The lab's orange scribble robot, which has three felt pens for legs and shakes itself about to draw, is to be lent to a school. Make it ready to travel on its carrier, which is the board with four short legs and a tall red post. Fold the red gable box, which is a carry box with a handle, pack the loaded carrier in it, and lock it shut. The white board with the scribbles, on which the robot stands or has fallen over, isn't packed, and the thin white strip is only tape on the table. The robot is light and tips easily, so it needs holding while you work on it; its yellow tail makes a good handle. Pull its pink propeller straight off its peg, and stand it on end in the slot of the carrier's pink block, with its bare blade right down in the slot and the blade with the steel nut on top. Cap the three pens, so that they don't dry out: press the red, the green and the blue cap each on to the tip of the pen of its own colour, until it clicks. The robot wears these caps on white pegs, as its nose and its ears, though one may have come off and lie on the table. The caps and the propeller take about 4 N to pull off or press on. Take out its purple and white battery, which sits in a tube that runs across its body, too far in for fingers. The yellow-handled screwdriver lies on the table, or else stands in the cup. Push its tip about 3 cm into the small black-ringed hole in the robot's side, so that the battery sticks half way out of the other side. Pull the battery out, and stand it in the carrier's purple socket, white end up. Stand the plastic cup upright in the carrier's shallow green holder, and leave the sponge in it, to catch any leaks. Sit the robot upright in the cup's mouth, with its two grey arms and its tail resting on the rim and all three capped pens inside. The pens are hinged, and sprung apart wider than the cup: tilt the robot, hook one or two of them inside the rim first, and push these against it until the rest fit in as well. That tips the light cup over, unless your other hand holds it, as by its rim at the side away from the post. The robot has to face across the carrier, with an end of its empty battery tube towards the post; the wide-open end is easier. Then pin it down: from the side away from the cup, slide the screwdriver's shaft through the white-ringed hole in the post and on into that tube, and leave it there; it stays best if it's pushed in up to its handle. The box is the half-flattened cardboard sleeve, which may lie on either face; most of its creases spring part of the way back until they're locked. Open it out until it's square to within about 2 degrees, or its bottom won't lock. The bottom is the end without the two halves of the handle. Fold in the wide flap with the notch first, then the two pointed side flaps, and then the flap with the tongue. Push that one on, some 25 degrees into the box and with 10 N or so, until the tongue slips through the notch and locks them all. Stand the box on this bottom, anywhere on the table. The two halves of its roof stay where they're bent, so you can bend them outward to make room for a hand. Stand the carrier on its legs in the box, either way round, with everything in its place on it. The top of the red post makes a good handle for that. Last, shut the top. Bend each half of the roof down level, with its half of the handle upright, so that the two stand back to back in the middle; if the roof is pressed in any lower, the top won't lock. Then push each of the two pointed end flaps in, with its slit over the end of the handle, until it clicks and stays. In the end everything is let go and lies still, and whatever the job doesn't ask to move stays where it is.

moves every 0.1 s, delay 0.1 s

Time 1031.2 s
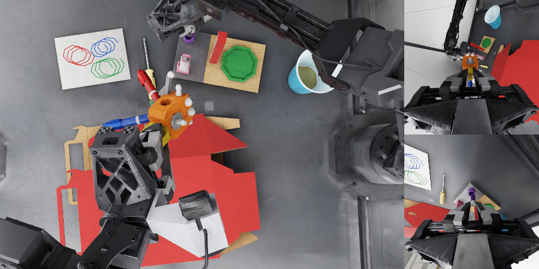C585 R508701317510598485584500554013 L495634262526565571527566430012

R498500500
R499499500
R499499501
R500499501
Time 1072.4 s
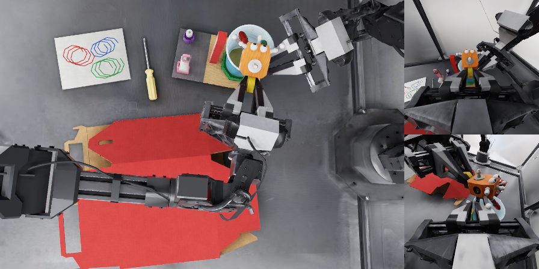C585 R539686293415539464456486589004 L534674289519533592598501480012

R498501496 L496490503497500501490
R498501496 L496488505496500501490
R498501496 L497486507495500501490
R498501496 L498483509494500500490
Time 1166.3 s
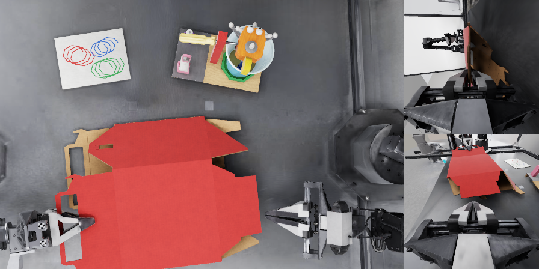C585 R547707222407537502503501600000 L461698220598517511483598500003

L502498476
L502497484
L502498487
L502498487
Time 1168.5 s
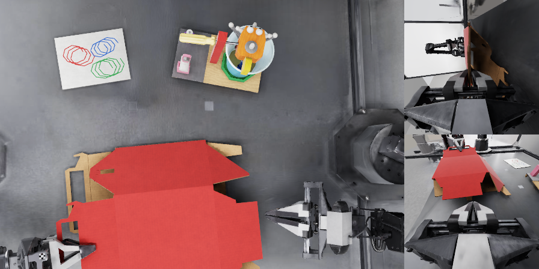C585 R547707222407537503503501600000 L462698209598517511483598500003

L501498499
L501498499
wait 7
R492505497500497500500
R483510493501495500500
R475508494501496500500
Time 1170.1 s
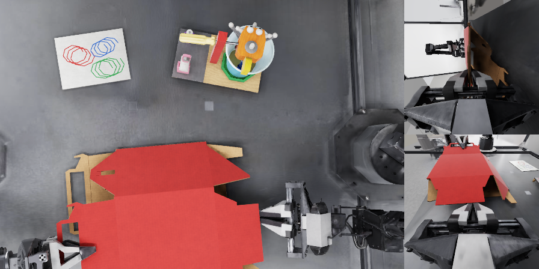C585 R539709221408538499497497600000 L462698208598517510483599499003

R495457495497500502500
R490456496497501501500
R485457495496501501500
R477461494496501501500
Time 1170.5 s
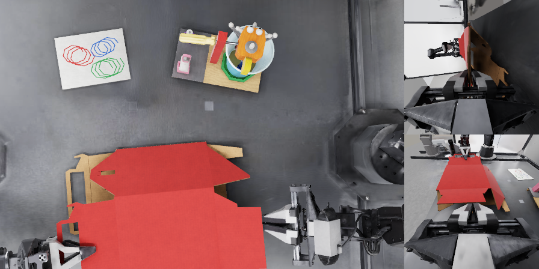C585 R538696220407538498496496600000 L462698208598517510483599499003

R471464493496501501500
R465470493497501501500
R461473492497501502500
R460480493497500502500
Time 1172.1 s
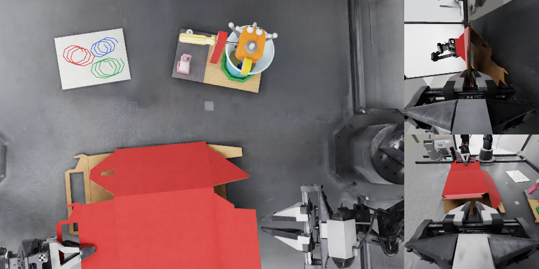C585 R541689221408539496496499600016 L462698208598517510483599499003

R493535504501496494513
R491527504501497495507
R490523502501497496509
R489521499500497497508
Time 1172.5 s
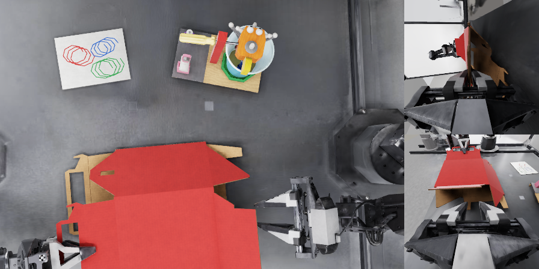C585 R540699223411545494493499600033 L462698208598517510483599499003

R489519500500498497505
R490514499
R489508496500499500505
R488505495
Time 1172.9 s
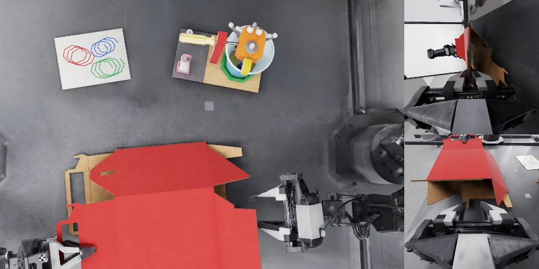C585 R538707224413549493491498600040 L462698208598517510483599499003

R488503496
R489503496
R489503496
R488502496
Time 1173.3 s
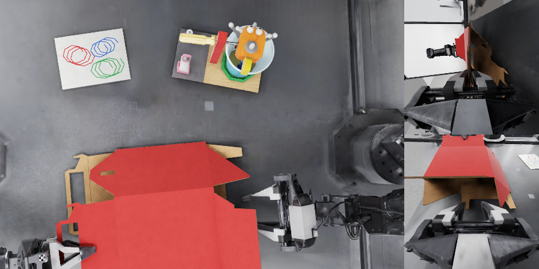C585 R536709223413549492490498599043 L462698208598517510483599499003

R488501497
R490499497
R493498497
R494497497
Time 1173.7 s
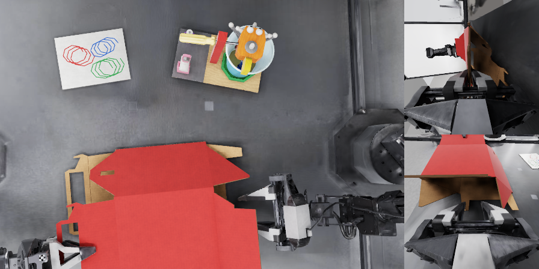C585 R534711223413549493490498599043 L462698208598517510483599499003

R494496496
R494496497
R495496497
R495496497
R495496497
R494496497
R494496497
R494496497
R495496497
R495496497
R496497498
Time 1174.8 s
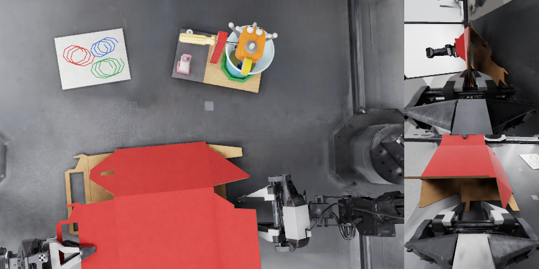C585 R534711223413549492490498599043 L462698208598517510483599499003

R496497499
R496497499
R497497498
R497497498
R497497498
R497497498
R496497499
R496497498
R497497498
R497497498
R497497498
R497497498
R497497498
R488502497
R482506496498500501500
R483506498
R485505497
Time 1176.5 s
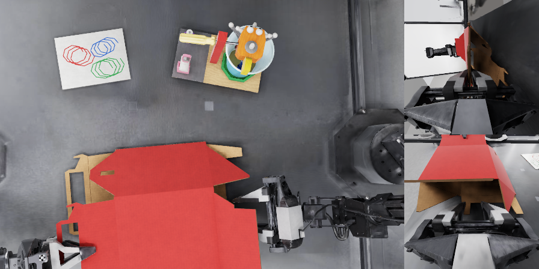C585 R530712222413549492490499600043 L462698208598517510483599499003

R486505496
R487505497498500502500
R489504498
R492504499
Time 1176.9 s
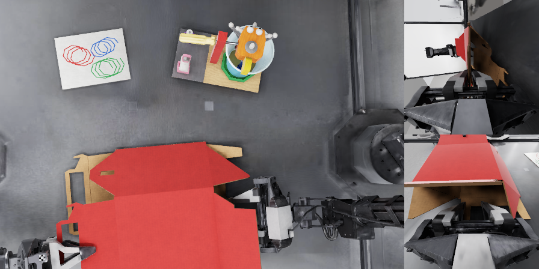C585 R527715221413548491490500600043 L462698208598517510483599499003

R494504499
R496506499
R496506499
R497503499
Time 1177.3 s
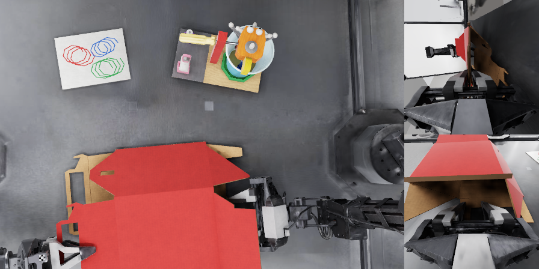C585 R525717221412548491490500599043 L462698208598517510483599499003

R498500500
R498499500
hold
hold
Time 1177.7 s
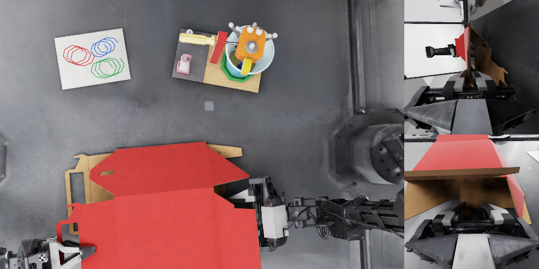C585 R525718221412547491490500599043 L462698208598517510483599499003

hold
hold
R498499500
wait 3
R500501499
hold
hold
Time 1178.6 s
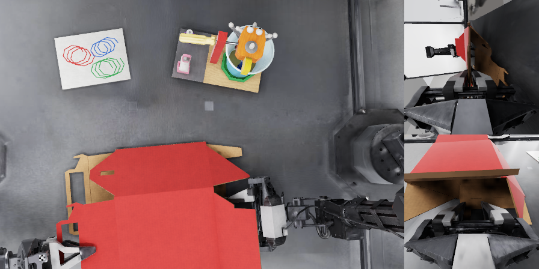C585 R525718221412547491490501600043 L462698208598517510483599499003

hold
R500510500
R500513500
R501514500
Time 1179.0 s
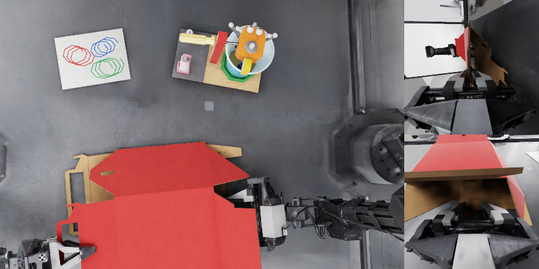C585 R524718221411545491490501600043 L462698208598517510483599499003

R504516500501500497500
R506515501501501496500
R507515502501500495500
R507514503501500494500
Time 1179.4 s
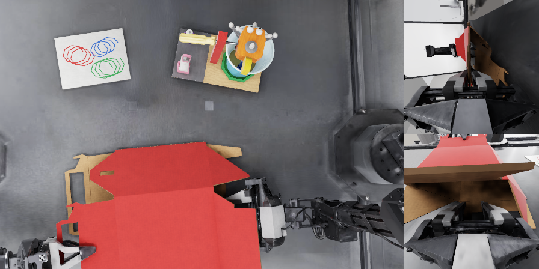C585 R522718221410542491491501600043 L462698208598517510483599499003

R508514502501500494500
R508515502501500494500
R508514502501500494500
R507514503501500494500
R507513503501500494500
R508513502501500494500
R508513502501500494500
R508513502501500494500
R508513503501500494500
R508513503501500494500
R508513502501500494500
R508514502501500494500
R508514503501500494500
R508514503501500494500
R508514503501500494500
R508514502501500494500
R508514502501500494500
R508513502501500494500
R508513503501500494500
R508512503501500494500 L499494506
R508513503501500494500 L499487512
R508514502501500495500 L498485518
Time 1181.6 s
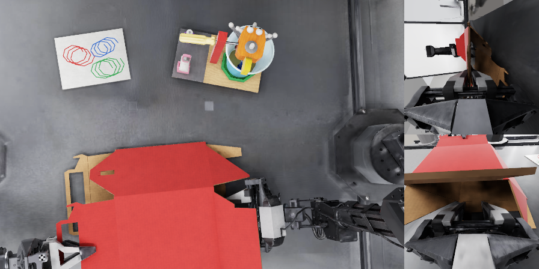C585 R522718220410542491491501600044 L462697209598517510483599499003

R508514502501500495500 L497485522
R508515502501500495500 L496487523
R508515502501500494500 L497488524
R509517502501499494500 L497490525
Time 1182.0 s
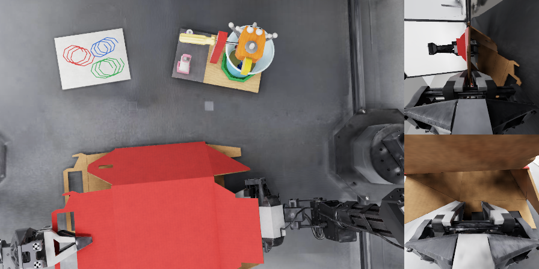C585 R522718220409542492491501600044 L461691215598517509483599499003

R510517503502499494500 L498491528
R510517502502499494500 L499493530
R511518502502500493500 L500495530
R510518502502500493500 L500497524500497500498
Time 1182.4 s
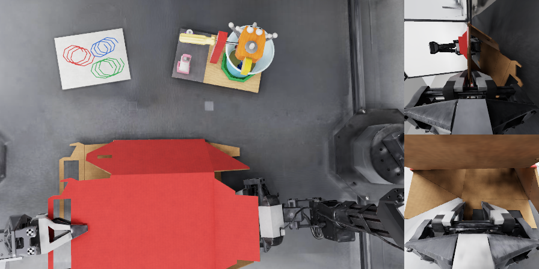C585 R521718221409541492492502600044 L460688221598517506483599500003

R511517501502499493500 L500499522500496500498
R511518501502499493500 L501500522500496500498
R512518502502499493500 L501501522500496500498
R512518501502498493500 L501502521500495501498
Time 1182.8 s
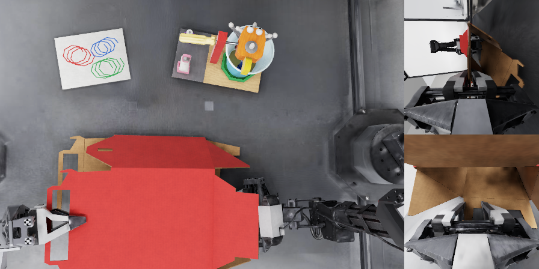C585 R521718221409540492492502600044 L459686224598516505483599501003

R512519501502498493500 L501503520499495501498
R512518501502499493500 L500504520500495501498
R512517501502499493500 L500505520500496502498
R512517502502499493500 L500506519499496502498
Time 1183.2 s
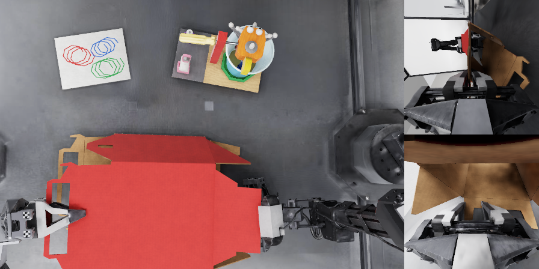C585 R521718221409540492492502600044 L460685228599515506485599500003

R512517501502499493500 L500507516499496502498
R512517501502499493500 L500508512500496502498
R512516502502499493500 L499508511499496503498
R512516502502499493500 L500508511499496503498
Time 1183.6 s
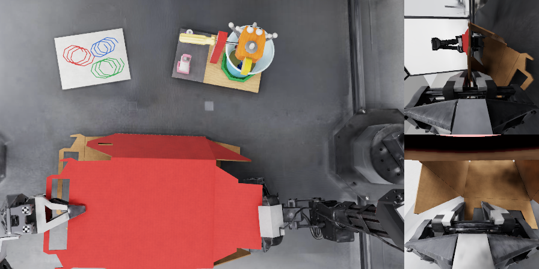C585 R521718221409540492492502600044 L460685229599515506485599500003

R512516502502499492500 L500508511500496503498
R512516502502499492500 L500508511500496502498
R512516501502499493500 L500508511500495502498
R512517502502499493500 L499508511500496502498
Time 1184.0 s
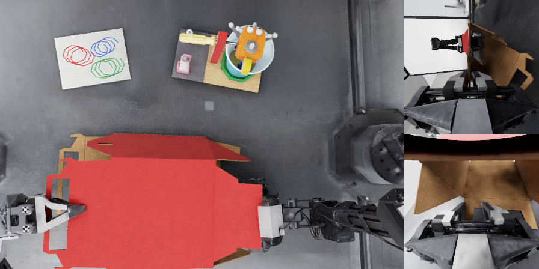C585 R521718221409541492492502600044 L460685229599515506485599500003

R512517502502499493500 L499508510499496503498
R512518502502499493500 L500508510499496503498
R512518502502499493500 L500508509499496503498
R508508501501499495500 L498511509499496503498
R504498501501500498500 L496514508499496503498
R503494505501501498500 L494516508500496503498
R501490509500502498500 L494517507500496503498
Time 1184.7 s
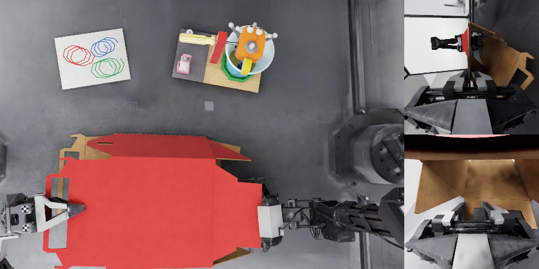C585 R521718221410542492492502600044 L459686230599515507485599500003

R502492515501504497507 L494515505500498502498
R504496520501505497507 L494512502
R505499518501505497500 L495511501
R505498512501503498500 L496509501
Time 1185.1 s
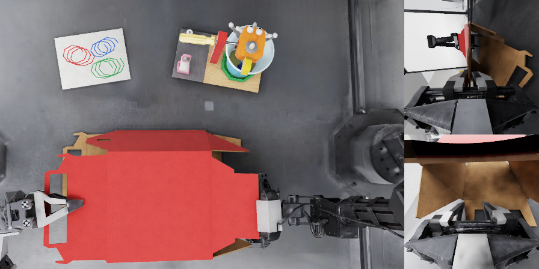C585 R521716225411545497497502600050 L458689231598516510484599499003

R504498510501502498506 L496508500
R504499510501502498506 L496508500
R504499511501503498500 L496509500
R504499511501502498500 L496508500
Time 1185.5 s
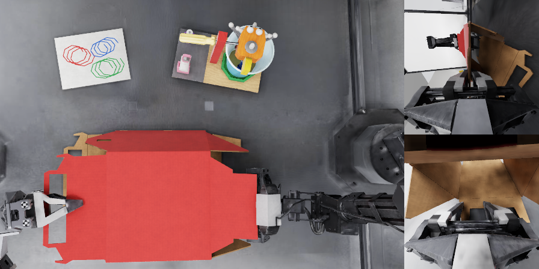C585 R522717228412547500501502600055 L457690231598516510484599499003

R504498511501502498500 L496509501
R504498510501502498500 L496508500
R504498507 L496508501
R503499504 L496508501
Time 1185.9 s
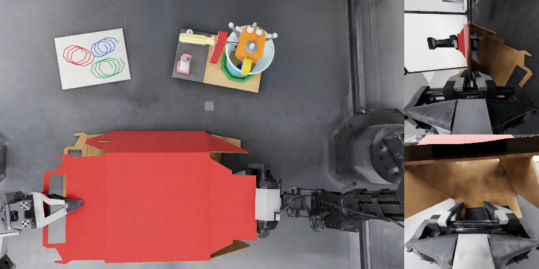C585 R522717231413549502504501600056 L457690231598515510485599500003

R503499503 L497508501
R503499502 L497507501
R503499502 L497507502
R503499501 L497507502
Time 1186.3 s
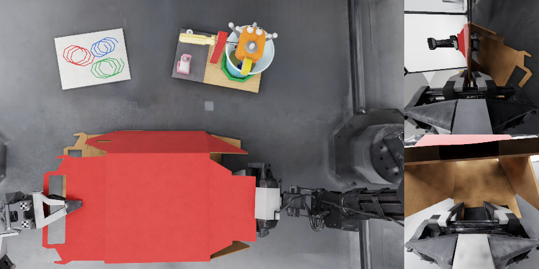C585 R522717232413549503504501600056 L457690231598515509485599500003

R503499501 L497507502
R503499502 L497507502
R503499502 L497507502
R503499502 L497507502
R503499501 L498507502
R503499501 L498505502
R503499502 L499504503
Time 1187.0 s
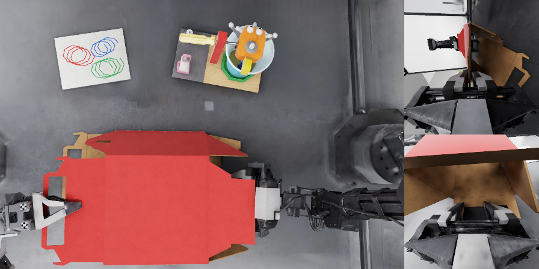C585 R522717232413549503504501600056 L456691230599515508485599500003

R503499502 L499503503
R503499501 L499503503
R503499501 L499503504
R503499501 L499503503
R503499502 L499503504
R503499501 L499503504
R502498501 L499503503
R502498501 L499503504
